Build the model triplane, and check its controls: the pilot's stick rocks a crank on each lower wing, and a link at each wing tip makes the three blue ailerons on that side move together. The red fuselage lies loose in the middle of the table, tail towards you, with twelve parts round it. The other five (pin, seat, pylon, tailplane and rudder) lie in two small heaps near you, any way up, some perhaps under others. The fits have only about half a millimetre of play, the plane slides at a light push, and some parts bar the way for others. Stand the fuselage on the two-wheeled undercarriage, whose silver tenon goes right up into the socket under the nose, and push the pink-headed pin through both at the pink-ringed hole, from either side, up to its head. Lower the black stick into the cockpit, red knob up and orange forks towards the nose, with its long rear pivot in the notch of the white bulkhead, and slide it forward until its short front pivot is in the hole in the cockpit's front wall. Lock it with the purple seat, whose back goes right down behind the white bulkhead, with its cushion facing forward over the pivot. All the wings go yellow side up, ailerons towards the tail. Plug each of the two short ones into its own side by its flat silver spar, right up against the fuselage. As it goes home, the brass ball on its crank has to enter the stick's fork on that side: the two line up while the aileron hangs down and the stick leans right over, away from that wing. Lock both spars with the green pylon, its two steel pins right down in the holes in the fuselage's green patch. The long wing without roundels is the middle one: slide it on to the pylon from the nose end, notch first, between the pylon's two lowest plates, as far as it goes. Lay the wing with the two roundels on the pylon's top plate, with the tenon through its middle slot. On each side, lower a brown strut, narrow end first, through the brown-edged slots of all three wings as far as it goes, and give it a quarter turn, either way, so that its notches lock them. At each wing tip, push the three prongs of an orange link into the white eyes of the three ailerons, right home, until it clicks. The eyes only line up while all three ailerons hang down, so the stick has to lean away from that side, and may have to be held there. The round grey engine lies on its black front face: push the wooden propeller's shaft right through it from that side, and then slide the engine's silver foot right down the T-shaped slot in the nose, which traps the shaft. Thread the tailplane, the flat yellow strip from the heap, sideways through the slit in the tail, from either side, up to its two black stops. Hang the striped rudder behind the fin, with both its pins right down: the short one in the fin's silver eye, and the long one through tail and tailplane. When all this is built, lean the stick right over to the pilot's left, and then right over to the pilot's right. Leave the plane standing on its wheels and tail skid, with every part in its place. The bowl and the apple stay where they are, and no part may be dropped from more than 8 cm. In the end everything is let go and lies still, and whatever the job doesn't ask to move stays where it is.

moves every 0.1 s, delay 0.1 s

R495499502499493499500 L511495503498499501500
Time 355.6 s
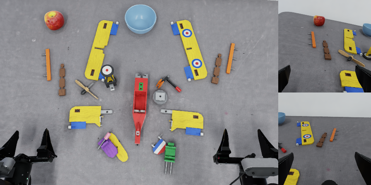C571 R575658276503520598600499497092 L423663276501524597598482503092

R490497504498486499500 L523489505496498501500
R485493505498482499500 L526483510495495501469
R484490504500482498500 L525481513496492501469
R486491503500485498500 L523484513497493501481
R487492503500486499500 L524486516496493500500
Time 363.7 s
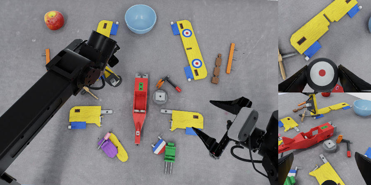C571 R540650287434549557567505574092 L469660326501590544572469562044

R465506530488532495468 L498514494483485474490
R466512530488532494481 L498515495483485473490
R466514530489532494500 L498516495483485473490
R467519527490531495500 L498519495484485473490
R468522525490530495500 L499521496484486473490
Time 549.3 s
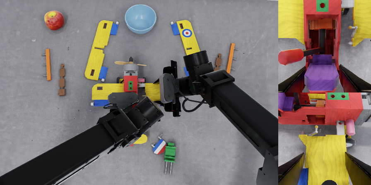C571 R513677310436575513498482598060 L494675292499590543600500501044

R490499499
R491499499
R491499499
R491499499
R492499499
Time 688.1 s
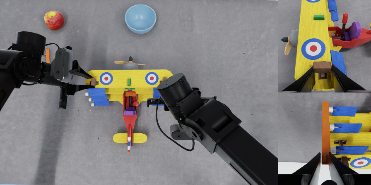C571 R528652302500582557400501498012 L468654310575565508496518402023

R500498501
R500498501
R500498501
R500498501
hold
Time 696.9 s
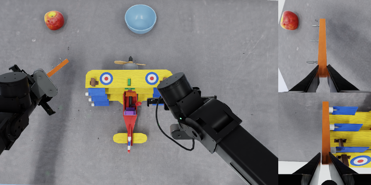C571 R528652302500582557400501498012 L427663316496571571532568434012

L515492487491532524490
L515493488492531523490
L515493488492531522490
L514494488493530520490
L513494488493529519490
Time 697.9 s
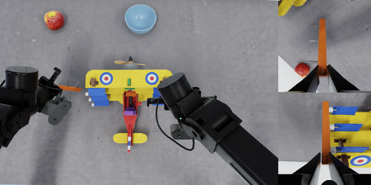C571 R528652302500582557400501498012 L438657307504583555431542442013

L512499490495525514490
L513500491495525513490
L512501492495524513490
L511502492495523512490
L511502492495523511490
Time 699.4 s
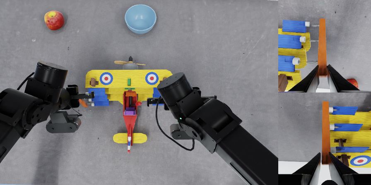C571 R528652302500582557400501498012 L453657303507590543400509498013

L499501498
L499501497
L500500498
hold
hold
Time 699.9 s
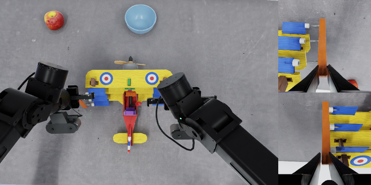C571 R528652302500582557400501498012 L452657302507591542400508499013

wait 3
L501500501
L502500501
L502501501499500501490
L502500501
L502500500
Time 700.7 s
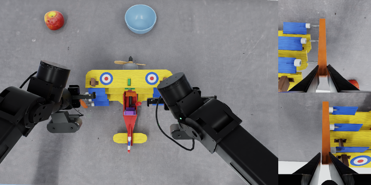C571 R528652302500582557400501498012 L453657302506591541400507499013

hold
L501500500
L501500500
L502499500
L502499500
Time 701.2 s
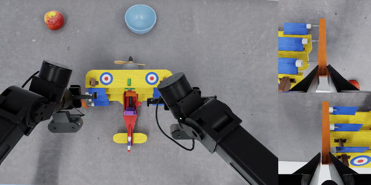C571 R528652302500582557400501498013 L454657302506591541400507499013

hold
L501499500
L502499500
L502499500
hold
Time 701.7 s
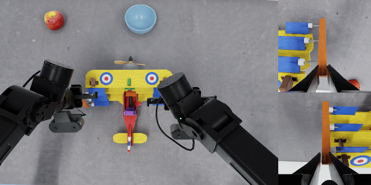C571 R528652302500582557400501498013 L455656302506591541400507499013

L502499500
L502499500
L503499500
L503500501
L503500501
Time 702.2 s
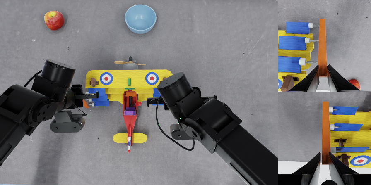C571 R528652302500582557400501498013 L455656302505591541400506499013

L503499500
L503499500
hold
hold
hold
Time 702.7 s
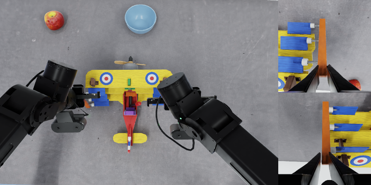C571 R528652302500582557400501498013 L456656302505591541400506499013

L503499501500501501490
L505499501499501504490
L506500500499501504490
L506500500500501503490
L507499500
L508499500
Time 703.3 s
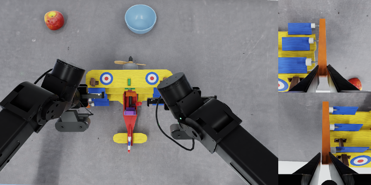C571 R528652302500582557400501498013 L458656303501591540400501500013

L508500500
L509500500
L507499500
L504500500
L502500500
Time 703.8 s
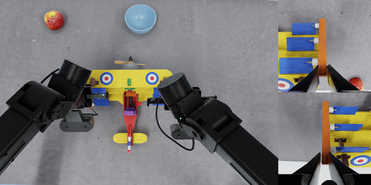C571 R528652303500582557400502498013 L460656303500592540400500500013

L500500500500500500490
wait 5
R501500499 L499500500500500500514
R502501499501500500490 L499500500500500500514
L499500500500500500511
hold
R501499500501500499514 L499492496
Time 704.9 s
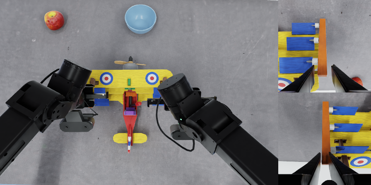C571 R528652302500582557400501498013 L460656303500591540400500500025

R501499500501500499514 L499485493
R501499500500500499510 L499481490499498498500
R503501500 L498483488497496496500
R503494495 L497491489495492492500
R502487490 L495496490493489489500
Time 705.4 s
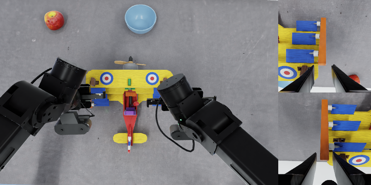C571 R528652302500582557400501498024 L459648299503592539400505495025

R498485485 L495500492492488488500
R495487483498501500500 L496501492492487487500
R485499485495502500500 L496501493491486486500
R477509487493502500500 L495502492491486485500
R465519491491502500500 L495502491491485484500
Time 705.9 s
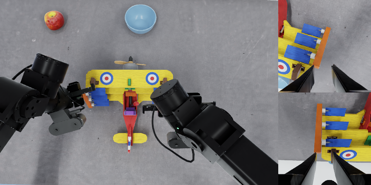C571 R522648295499584554400501497024 L456649296515594530407524473025

R458522495491502500500 L496502491490485483500
R460520498493502500500 L496502491489483482500
R467517499494502500500 L496502490488482480500
R478512500496502500500 L495502489487480478500
R484509499497501500500 L495502489487479477500
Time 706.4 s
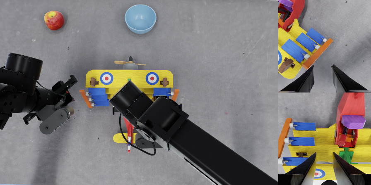C571 R504656295500589546400500499024 L453650293536591522428541444025

R490506499 L495501490486478476500
R494505499 L495499490486477474500
R498505499 L495499490486476473500
R499504499 L495499490485475473500
R499503499 L495499491485475472500
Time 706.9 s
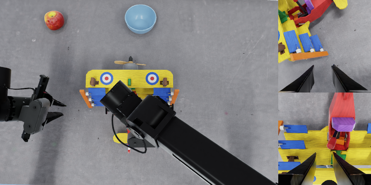C571 R501657295500589545400500499024 L448651288561577521473545415025

R499503499 L495498491485475472500
R499503499 L494497492486475472500
R500503498 L493496492486475472500
R500502498 L493496492486476473500
L493496493487477473500
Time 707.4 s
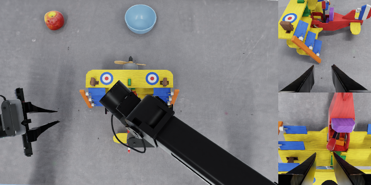C571 R501657295500589545400500499024 L444652283577554535526524406025

L495496495489481478500
L497496497492486483500
L498496499495490488500
L498497499496493491500
L499497499498496494500
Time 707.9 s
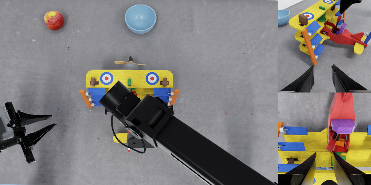C571 R501657295500589545400501499024 L442652281579540547550503414025

L500497499499498496500
L500497499
L500497500
L501498500
L501498499
